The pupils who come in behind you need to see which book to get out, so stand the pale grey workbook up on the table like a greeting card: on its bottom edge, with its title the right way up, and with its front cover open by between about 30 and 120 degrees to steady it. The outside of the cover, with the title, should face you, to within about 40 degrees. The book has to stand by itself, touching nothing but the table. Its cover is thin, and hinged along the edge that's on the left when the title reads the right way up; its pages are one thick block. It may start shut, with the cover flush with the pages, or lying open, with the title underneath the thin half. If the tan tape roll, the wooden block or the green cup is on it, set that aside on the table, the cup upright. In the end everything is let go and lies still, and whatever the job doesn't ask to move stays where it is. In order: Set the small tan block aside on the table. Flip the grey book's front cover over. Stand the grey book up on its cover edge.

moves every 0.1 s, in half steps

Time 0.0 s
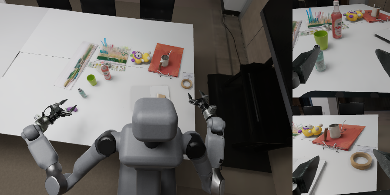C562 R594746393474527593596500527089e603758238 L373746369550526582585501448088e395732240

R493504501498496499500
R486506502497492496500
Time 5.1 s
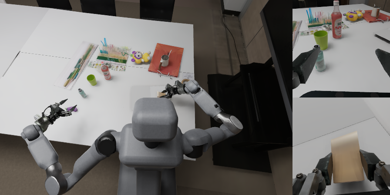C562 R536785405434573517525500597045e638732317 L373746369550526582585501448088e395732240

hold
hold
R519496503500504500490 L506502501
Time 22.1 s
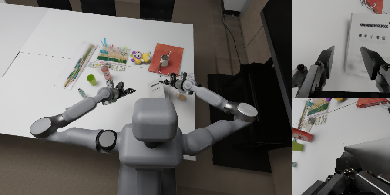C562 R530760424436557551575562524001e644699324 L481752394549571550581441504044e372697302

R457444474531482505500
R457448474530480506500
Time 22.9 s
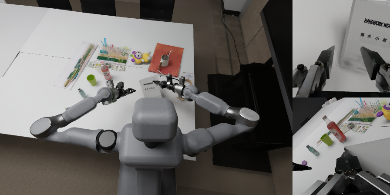C562 R516743413416527547554548569001e646702318 L481752394549571550581441504044e372697302

R496480478527480513500
R502484479527480513500
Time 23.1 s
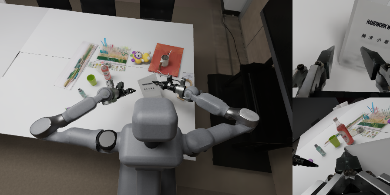C562 R515740410411518542546542578001e646703317 L481752394549571550581441504044e372697302

R511490479524482514500
R515492479525482517500
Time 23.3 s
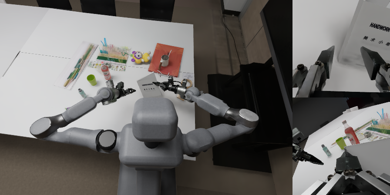C562 R516739407407509537537537585001e646704317 L481752394549571550581441504044e372697302

R524498479525484517500
R529504479524486519500
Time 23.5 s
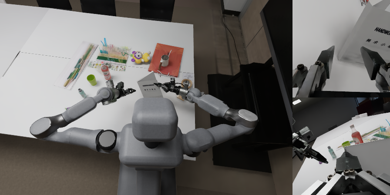C562 R519738405405499531529531591001e646706316 L481752394549571550581441504044e372697302

R536508473525488521500
R542514470525490521500e496538496
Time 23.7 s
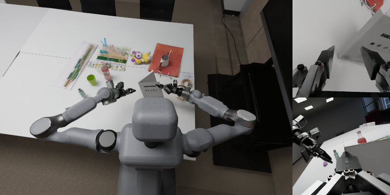C562 R522738401404489526522524595001e646708316 L481752394549571550581441504044e372697302

R547522463524494523500e496544489
R551524461525498526500
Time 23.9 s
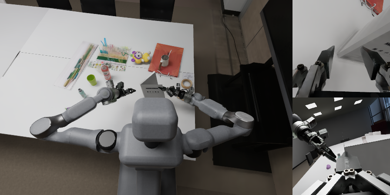C562 R528740397405478522518516597001e646712315 L481752394549571550581441504044e372697302

R543526463521500521500
R536526469516502517500
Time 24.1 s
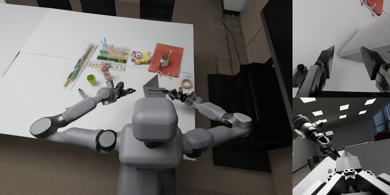C562 R532742392407469519517510598001e645716314 L481752394549571550581441504044e372697302

R532524471514502516500e492546485
R530526472514500516500e488572467
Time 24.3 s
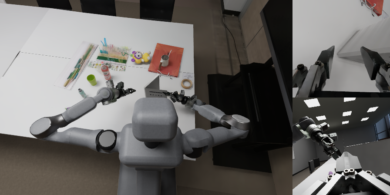C562 R535744389409463517516505599001e644720313 L481752394549571550581441504044e372697302

R523520480512502513500
R517516488506502510500
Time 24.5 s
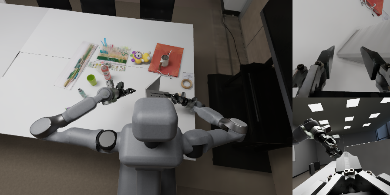C562 R537745387410458516516502599001e643726310 L481752394549571550581441504044e372697302

R509510496
R503506499e496516489
